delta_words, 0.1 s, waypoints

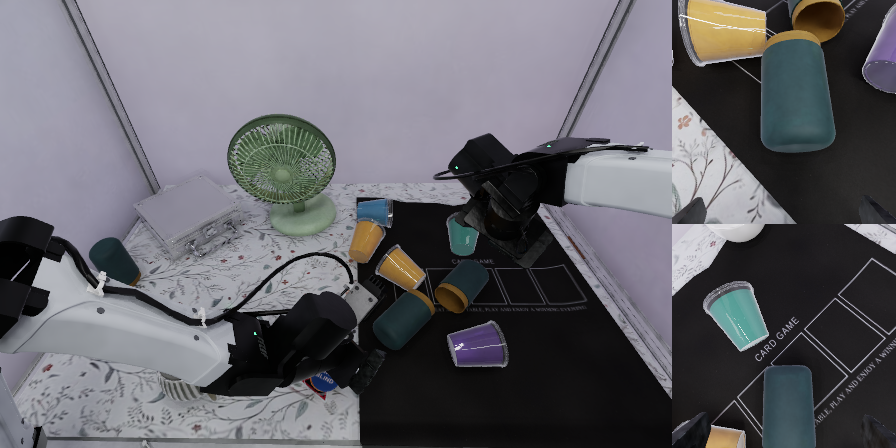R 280 428 435, 29 82 48, 69 17 -71, 89. L 31 523 295, 57 63 53, 67 2 -75, 89. Camera 598, -1 67 74, 100 2 0

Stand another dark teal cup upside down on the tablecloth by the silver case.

R right 3 up 7 away 9 tipaway 3 ccw 1 open 1 L right 26 up 10 away 8 tipaway 2 ccw 1 tipright 3 open 1
